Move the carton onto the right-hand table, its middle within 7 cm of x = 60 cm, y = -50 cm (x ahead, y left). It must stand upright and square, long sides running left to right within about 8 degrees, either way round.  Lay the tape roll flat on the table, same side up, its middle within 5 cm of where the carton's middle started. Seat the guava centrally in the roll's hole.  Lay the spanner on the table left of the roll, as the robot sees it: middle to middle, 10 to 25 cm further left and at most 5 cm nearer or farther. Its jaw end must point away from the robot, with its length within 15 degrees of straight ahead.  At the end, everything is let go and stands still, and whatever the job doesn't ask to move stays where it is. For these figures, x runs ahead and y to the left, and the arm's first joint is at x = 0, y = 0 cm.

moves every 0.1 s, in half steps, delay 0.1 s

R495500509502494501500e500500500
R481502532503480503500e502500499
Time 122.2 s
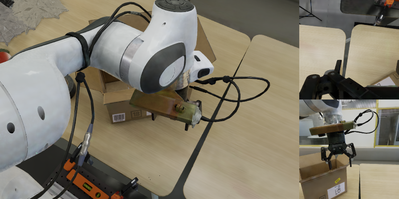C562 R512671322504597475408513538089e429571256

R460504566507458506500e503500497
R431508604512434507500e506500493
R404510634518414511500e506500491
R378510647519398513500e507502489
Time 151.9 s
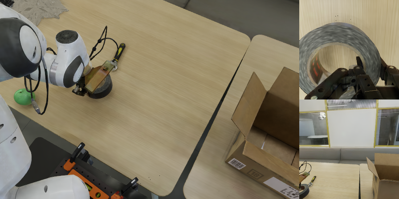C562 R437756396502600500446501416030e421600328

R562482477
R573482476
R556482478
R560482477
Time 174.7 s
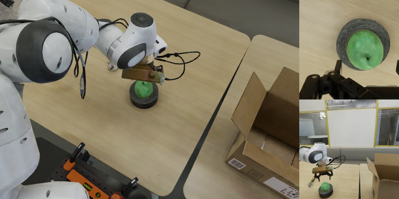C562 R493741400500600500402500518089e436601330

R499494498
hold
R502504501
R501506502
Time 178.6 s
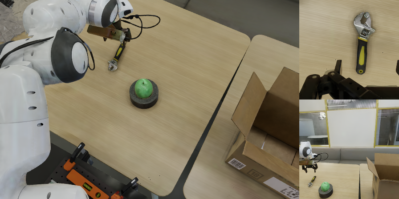C562 R461744451500600501405500532089e436628345

R494502507
R493500502
R492500500
R490500497
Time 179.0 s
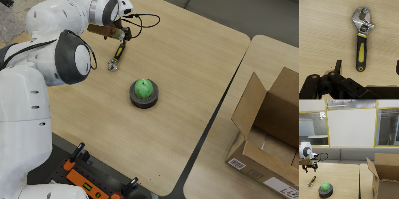C562 R461744454500600501406500534089e436631345

R490500497
R494500498
hold
hold
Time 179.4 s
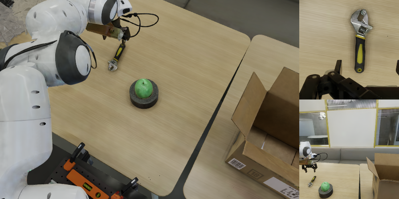C562 R460744454501600500406501535089e436632346

hold
hold
R501528496500498500477
R502558492500498500477
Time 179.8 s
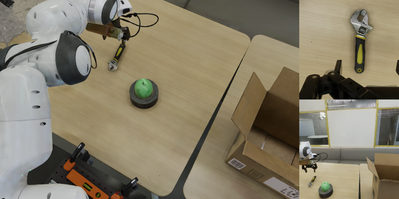C562 R459745454501600500406501535087e436633346

R502586492500496500462
R505602497502496501471
R504588507506496500480
R505578514508496500490
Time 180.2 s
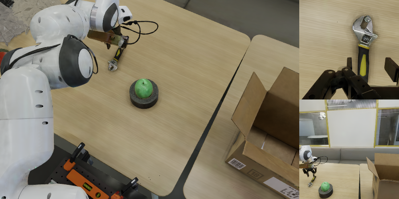C562 R459755450501600496406502534054e437638347

R504570518508496500500
R501554519508498502500
R503544519508498502500
R503532519508498502500
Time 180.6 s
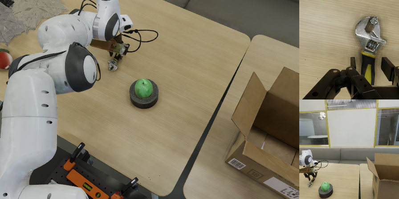C562 R460766450501600496406502534048e437645348

R501524519508498502500
R499516518508498502500
R500510516508498502500
R498506516506498502500
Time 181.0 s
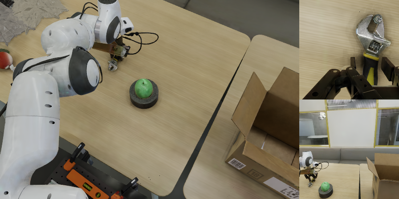C562 R460769450501600497406502534048e438649348

R498504514506498502500
R498502514506498502460
R499502510506498502460
R500502508506498502460
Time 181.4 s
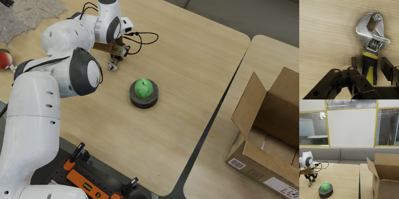C562 R460770451501600498406502533041e438650348

R500502506504498501464
R499502502502498501473
R498502501502498501473
R498502501502500501473
